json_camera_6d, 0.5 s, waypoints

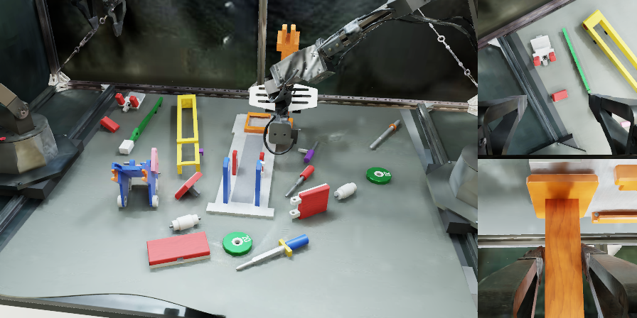R 110 -124 1121, 11 21 97, -99 -6 12, 26. L -302 -300 1048, 14 68 72, 83 32 -46, 67. Camera 587, 0 -83 -56
{"right": {"position": [0.110, -0.124, 1.121], "rotation": [-0.080, 0.977, -0.198, -0.991, -0.056, 0.122], "gripper": 0.026}, "left": {"position": [-0.302, -0.300, 1.048], "rotation": [0.546, -0.655, 0.522, 0.827, 0.320, -0.463], "gripper": 0.067}}

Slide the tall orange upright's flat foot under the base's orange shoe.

{"right": {"position": [0.105, -0.126, 1.124], "rotation": [-0.086, 0.979, -0.186, -0.990, -0.063, 0.126], "gripper": 0.000}, "left": {"position": [-0.302, -0.300, 1.048], "rotation": [0.546, -0.655, 0.522, 0.827, 0.320, -0.463], "gripper": 0.067}}
